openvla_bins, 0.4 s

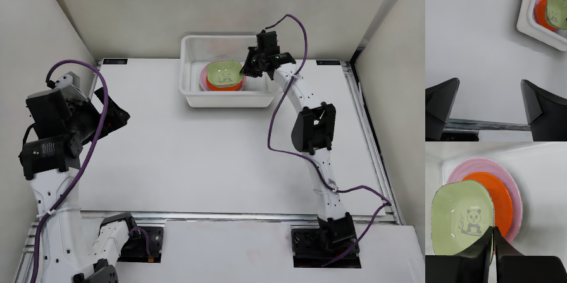R 121 -281 1023, -33 -28 90, 90 19 39, 3. L -270 -55 683, 7 -44 89, 89 -38 -26, 87. Camera 877, 0 -46 -89

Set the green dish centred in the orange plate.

126 136 145 130 130 129 0 128 128 128 128 128 128 254
